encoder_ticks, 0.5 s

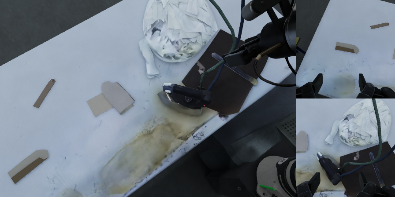R joints 3 -54 -2 -164 -2 135 2, 381 -293 344, 43 1 -90, 1 -100 -1, 76. L joints 13 -53 -3 -164 -3 136 -5, 375 375 335, 41 9 -91, 28 -96 3, 71. Camera 270 55 813, 27 -18 -95, -57 -82 0
2086,1435,2029,186,2025,3585,2074,76,2197,1448,2009,181,2019,3595,1986,71

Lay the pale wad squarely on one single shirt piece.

2117,1604,2110,250,2049,3647,2160,62,2263,1600,1909,209,2009,3684,1802,58
